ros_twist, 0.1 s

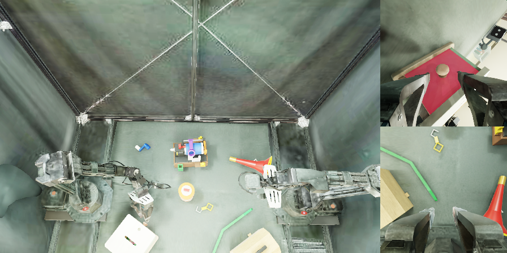R -1 -255 238, 0 29 -96, 100 1 0, 26. L -83 204 77, -72 -19 -67, -43 -63 64, 40. Camera -229 12 1245, 45 0 -89, 2 -100 1

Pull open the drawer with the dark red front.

right_twist: {linear: {x: 0.000, y: 0.000, z: 0.000}, angular: {x: 0.00, y: 0.00, z: 0.00}}
right_gripper: {position: 0.026}
left_twist: {linear: {x: -0.035, y: -0.005, z: -0.027}, angular: {x: -0.01, y: -0.02, z: 0.01}}
left_gripper: {position: 0.040}
